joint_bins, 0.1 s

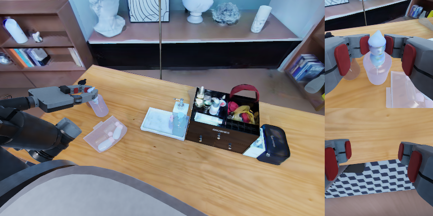R joints -35 72 -116 116 70 -147 -112, 335 -436 281, -2 -1 -100, -5 -100 1, 105. L joints -105 -78 15 -108 -51 106 61, 431 629 196, 86 -13 -50, -16 -99 -2, 23. Torso joints 118. Base. Head 27 52. Camera 73 36 790, 55 28 -79, 45 -90 -1

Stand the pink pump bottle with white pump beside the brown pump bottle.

128 128 128 128 128 128 128 253 129 128 128 132 127 126 131 55 128 128 128 128 128 128
